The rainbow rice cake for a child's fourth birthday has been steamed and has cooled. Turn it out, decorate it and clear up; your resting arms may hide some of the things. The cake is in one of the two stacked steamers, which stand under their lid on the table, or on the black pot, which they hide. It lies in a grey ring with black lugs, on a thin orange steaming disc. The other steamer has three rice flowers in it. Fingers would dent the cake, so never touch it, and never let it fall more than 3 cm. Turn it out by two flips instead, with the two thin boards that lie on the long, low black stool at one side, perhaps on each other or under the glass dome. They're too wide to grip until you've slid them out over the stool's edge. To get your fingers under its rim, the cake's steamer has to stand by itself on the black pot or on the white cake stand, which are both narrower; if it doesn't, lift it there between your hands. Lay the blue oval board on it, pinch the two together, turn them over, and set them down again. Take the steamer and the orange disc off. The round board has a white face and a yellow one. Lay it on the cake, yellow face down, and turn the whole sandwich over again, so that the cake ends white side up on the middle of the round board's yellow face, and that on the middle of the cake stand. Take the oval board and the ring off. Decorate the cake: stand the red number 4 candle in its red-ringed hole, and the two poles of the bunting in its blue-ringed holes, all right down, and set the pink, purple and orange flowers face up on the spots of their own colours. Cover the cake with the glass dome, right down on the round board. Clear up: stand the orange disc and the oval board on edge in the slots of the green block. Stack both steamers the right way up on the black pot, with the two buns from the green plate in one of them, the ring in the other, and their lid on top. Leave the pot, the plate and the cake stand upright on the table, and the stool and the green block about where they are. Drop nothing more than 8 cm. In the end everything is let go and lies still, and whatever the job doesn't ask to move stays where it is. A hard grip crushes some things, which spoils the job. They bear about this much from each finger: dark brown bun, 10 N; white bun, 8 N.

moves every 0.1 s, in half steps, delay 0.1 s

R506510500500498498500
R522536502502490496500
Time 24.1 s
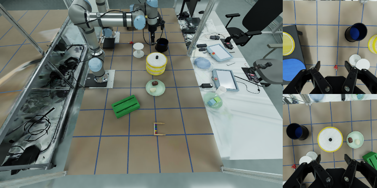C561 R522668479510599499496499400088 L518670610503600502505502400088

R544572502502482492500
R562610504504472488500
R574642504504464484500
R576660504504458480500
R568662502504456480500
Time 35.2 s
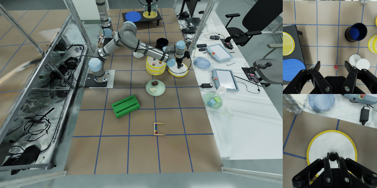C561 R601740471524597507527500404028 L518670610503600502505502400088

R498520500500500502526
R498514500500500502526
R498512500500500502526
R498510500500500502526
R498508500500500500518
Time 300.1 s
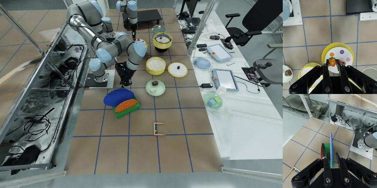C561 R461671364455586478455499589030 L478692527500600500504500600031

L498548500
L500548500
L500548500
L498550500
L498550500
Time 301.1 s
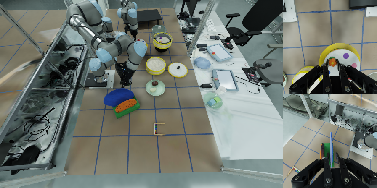C561 R461671364455586478455499589030 L477707528500600500504500600031

L500516500
L500510500500500500514
L500504500500500500514
L500502500500500500514
L500500500500500500514
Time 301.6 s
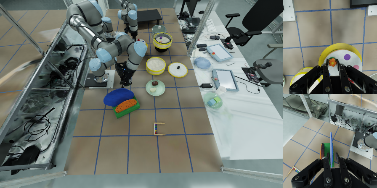C561 R461671364455586478455499589030 L477709528500600500504500600033

L500500500500500500510
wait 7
L500470500
L500440500
L516416474
L532400448
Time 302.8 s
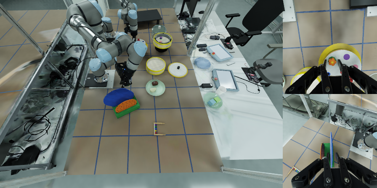C561 R461671364455586478455499589030 L477707528500600500504500600045

L530420450
L524444460
L514468476
L508484486
L504492494
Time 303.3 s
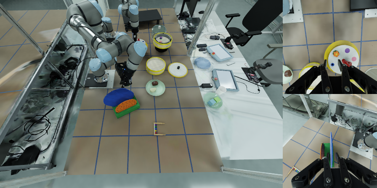C561 R461671364455586478455499589030 L481696522500600500504500600045

L502496496
L502496498
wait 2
L522498500500494500500
L576500508500476500500
L654506523500450500500
L738516549500422500500
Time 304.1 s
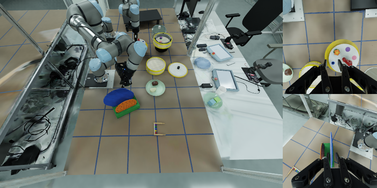C561 R461671364455586478455499589030 L484696521500600500501500600045

L708514547500432500500
L752526574500416500500
L688522563500438500500
L727534591500424500500
L743544617500416500500
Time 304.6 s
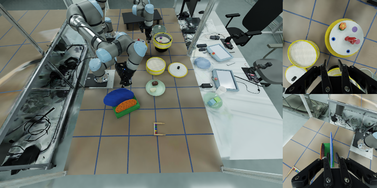C561 R461671364455586478455499589030 L517698529500600500464500593045

L697538599500432500500
L689542609500432500500
L647536591500446500500
L602526567500462500500
L566518546500476500500
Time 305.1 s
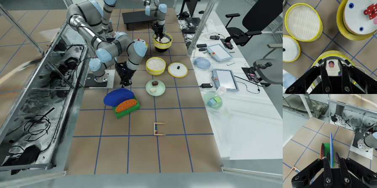C561 R461671364455586478455499589030 L546704544500600500434500575045

L536510526500488500500
L518504514500494500500
L508502508
L504500504
L502500502
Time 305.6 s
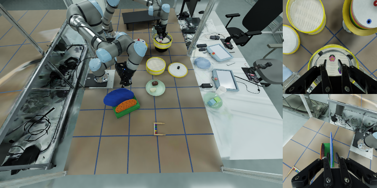C561 R461671364455586478455499589030 L552706548500600500428500570045

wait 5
L502512504
L502524504
L502536504
L500544504
L500548504
L500548504
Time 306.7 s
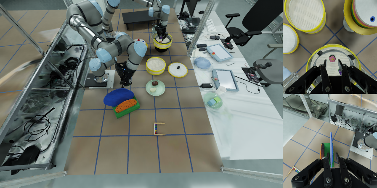C561 R461671364455586478455499589030 L553709548500600500428500569045

L500548504
L500544502
L500532502
L500522500
L498512500500500500460
